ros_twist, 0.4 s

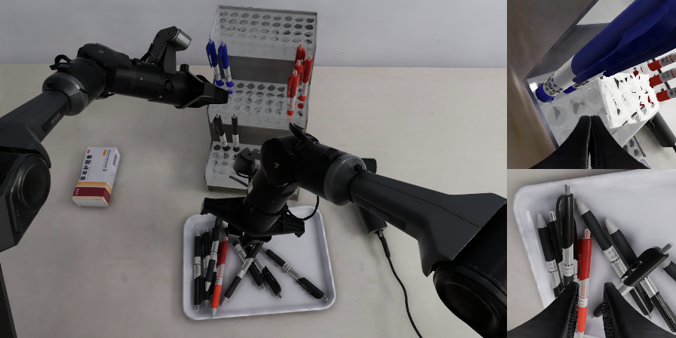R 272 51 79, -9 36 -93, -5 -93 -36, 18. L 505 96 165, 30 -78 -55, -52 -62 58, 0. Camera 12 5 718, 52 4 -85, 4 -100 -2

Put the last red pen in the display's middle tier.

right_twist: {linear: {x: -0.033, y: 0.020, z: -0.007}, angular: {x: -0.06, y: 0.22, z: 0.01}}
right_gripper: {position: 0.018}
left_twist: {linear: {x: 0.000, y: -0.001, z: 0.000}, angular: {x: 0.00, y: 0.00, z: 0.00}}
left_gripper: {position: 0.000}
